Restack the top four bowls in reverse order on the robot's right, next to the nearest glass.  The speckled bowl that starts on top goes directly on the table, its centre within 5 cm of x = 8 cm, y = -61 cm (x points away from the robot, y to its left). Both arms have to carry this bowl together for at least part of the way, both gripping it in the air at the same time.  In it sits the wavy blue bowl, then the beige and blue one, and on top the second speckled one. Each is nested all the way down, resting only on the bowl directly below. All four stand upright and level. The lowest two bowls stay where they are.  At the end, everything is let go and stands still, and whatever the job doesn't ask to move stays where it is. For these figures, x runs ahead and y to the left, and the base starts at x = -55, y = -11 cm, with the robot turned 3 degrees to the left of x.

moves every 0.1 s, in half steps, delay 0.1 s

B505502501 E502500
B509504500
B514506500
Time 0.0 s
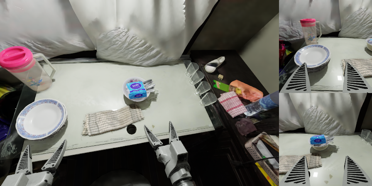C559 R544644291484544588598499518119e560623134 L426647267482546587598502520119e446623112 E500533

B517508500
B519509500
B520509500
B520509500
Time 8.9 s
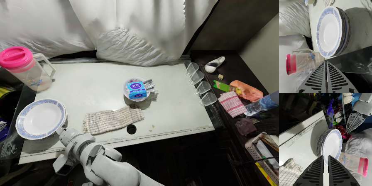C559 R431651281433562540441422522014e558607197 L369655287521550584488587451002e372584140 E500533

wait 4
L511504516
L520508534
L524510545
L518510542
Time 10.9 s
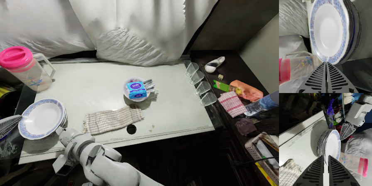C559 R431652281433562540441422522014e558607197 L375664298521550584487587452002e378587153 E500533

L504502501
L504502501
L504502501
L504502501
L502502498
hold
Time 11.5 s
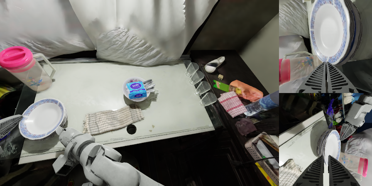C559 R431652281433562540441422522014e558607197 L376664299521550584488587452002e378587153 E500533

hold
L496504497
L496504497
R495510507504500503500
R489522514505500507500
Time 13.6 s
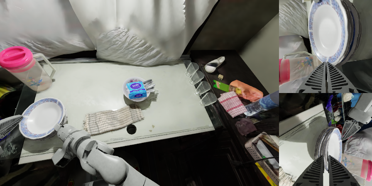C559 R423661287430558542444419520014e548608197 L375664298521550584488587452002e378587153 E500533

hold
R502496500500500500486 L493478497500500500540
R502492500500500500486 L483458491500500500540
R504484499 L475454479498500500532
R504474501 L477458471498500500513
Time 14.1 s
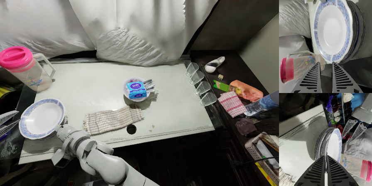C559 R423660287430558542444419519004e548608197 L374659297521550584487587452041e376586150 E500533

R508462501499504504500 L486454467500500500506
R514456501499504506500 L489460461
R528458493499506508500 L491470453
R537462487498508510498 L494476448
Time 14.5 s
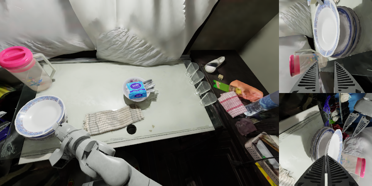C559 R424652287430556543446418519003e552608197 L371650291521549584487587452049e372584141 E500533

R548474481497510514498 L504482446
R555486478497510514498 L515486444498502500500
R538500485497506507498 L527490446498504500500
R516506493 L532492451498504500500
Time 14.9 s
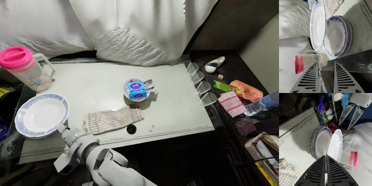C559 R432646284428551547454414522003e562611192 L373645282522549584487587452049e369580130 E500533

L539490456498506500500
L542490459
L546488464500504500500
L549494465500506500500e501502464
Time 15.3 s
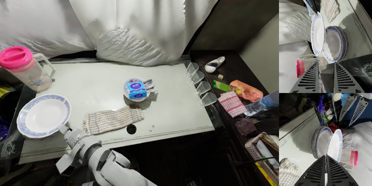C559 R433646284428551547454414523003e563612191 L380643273524550583485587452049e367576122 E500533

L551496469500506498500e504514466
L557510466496506497500
L558512474496506499500
L558508483498506500500
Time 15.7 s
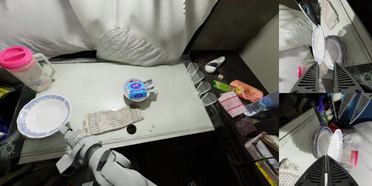C559 R433646284428551547455414523003e563612191 L390641268528549582483587453049e368577116 E500533

L553510500500506500500e508532500
L545514511e509540508
L536504513
L521502518
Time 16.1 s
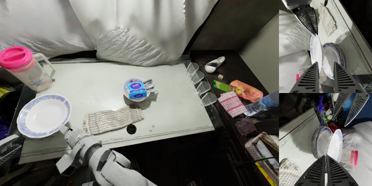C559 R433646284428551547455414523003e563612191 L399644268530550581482587453049e369581116 E500533

L515508519
L512504521500502500500
L509500518
L508496514
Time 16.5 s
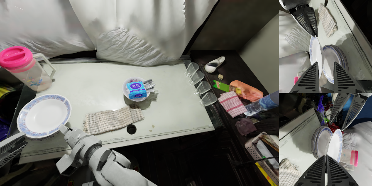C559 R433646284428551547455414523003e563612191 L402647271531550581482587453049e370584119 E500533

L506500511
L504504511
L504502511
L506502511
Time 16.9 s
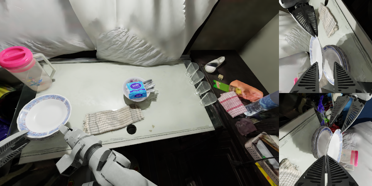C559 R433646284428551547455414523003e563612191 L403647273531550581481587454049e370586121 E500533

L506502509
L503498505
hold
hold
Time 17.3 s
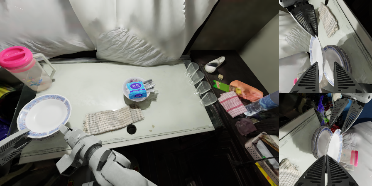C559 R433646284428551547455414523003e563612191 L404648274531550581481587454049e370586122 E500533

hold
L502496500496500501460
L502490502494500501460
L504486503496500499469
L500496500496500501495
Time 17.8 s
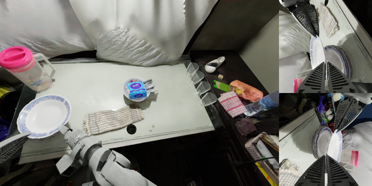C559 R433647283428551547455414523003e563612191 L404647274531552580481585452004e370586123 E500533

hold
hold
hold
hold
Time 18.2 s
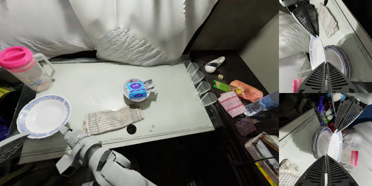C559 R433647283428551547455414523003e563612191 L404646275531553579480585451003e370586124 E500533

R510500502 L510500502
R520500504502502500498 L518500503
R534500504500504500498 L531500506500504500498
R542500504500506500498 L539500509502506500498
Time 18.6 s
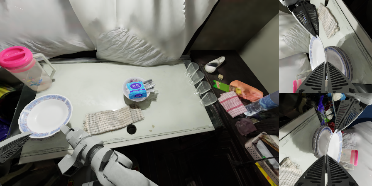C559 R436646284428550547455414523003e565612190 L407646275531553579480585450003e370586124 E500533

R550500505500508500498 L547500511502508500498
R554502504500508500498 L551502512502508500498
R556502505500508500498 L553500512502508500498
R556502505500508500498 L553500512500508500498
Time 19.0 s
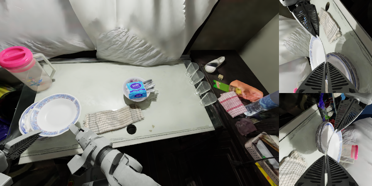C559 R445646285430550551456414525003e572612187 L416646277535552578479585452003e372589128 E500533

R556502505500508500498 L553500512500508500498
R556500507502508500498 L553498512502508500498
R556502507502508500498 L553498512502506500498
R556502507500508500498 L555500512502506500498
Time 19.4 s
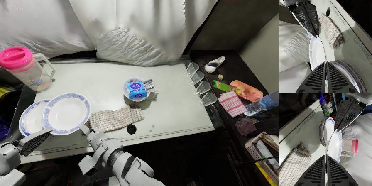C559 R455646286433550555457414526003e579611184 L426647280539552576477586454003e374592132 E500533

R558502507500508500498 L555500512502508500498
R556500507500508500498 L554498514502508500498
R556502505500508500498 L553498512500508500498
R556502505500508500498 L553500512500508500498
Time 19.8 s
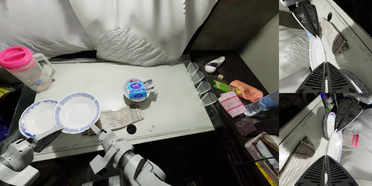C559 R466646287436550558458413528003e586610180 L436647282542551575475586456003e376595137 E500533

R556502505500508498498 L555500512502508500498
R556502507500508498498 L554500514502508500498
R556502507500506500498 L552500514502508500498
R552502504502506500498 L549498511502508502498
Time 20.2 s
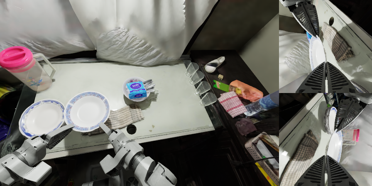C559 R477646288439550562459414529003e592608176 L447647285546550573473586457003e379597142 E500533

R535502500 L533500506
R528504501500504500498 L527500507
R528502503 L527502507500504500498
R526502501500504500498 L525500507
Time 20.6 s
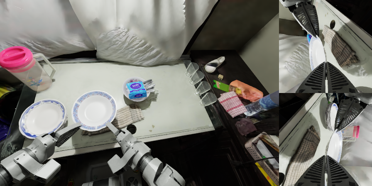C559 R484646289441549564460413530003e596606173 L454647286548551571471586458003e381599146 E500533

R522500500 L519500506
R514502501 L514500503502502500498
R512502500498502500498 L511502504
R512500500 L511500504
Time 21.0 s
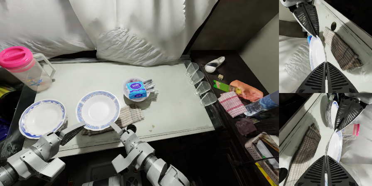C559 R487646289442549565460413530003e598604172 L457647287550550571471586459003e383599148 E500533

R514500501500504500498 L513498505502502500498
R514500501 L513500505
R514500501 L513500505502504500498
R508498501 L507498503
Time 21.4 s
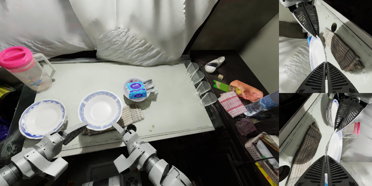C559 R490647289443549565461413531003e599604171 L460647287550550570471586459003e383600149 E500533

L502498502
hold
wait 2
L502498502500500500518
L502498502500500500518
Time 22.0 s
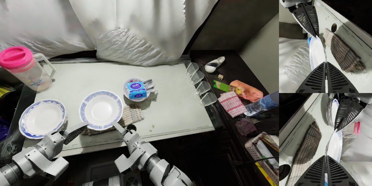C559 R491646290443549566461413531003e599603171 L460647288551550570470587460004e384600149 E500533

L500500502500500500514
R501502496
R500502498
L504498501
